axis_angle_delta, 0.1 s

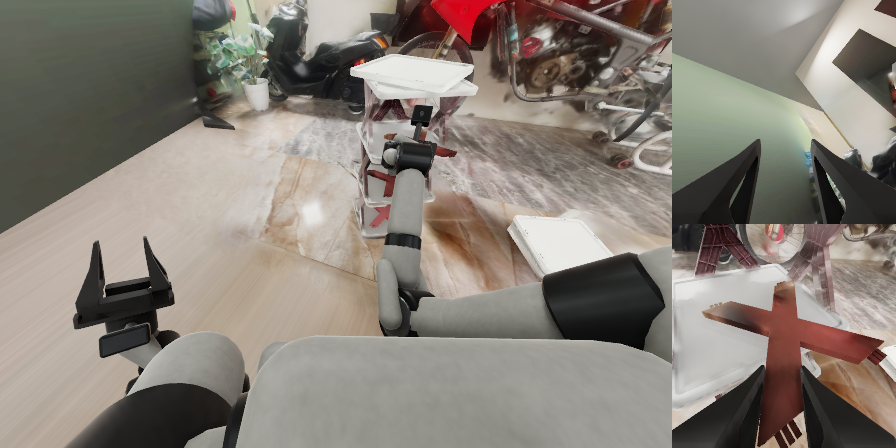R 663 -153 417, 86 -34 -38, -36 -93 4, 32. L 255 361 488, 57 -4 82, 52 -75 -40, 46. Base. Camera 64 58 733, 70 2 -71, 2 -100 -1

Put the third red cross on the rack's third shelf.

right position: 2.1 0.6 -0.6; rotation: 0.54 0.17 0.83 1.7; gripper: 0.0
left position: 0.0 0.0 0.0; rotation: -0.75 0.66 -0.03 0.1; gripper: 4.6
base: 0.0 0.0 0.0
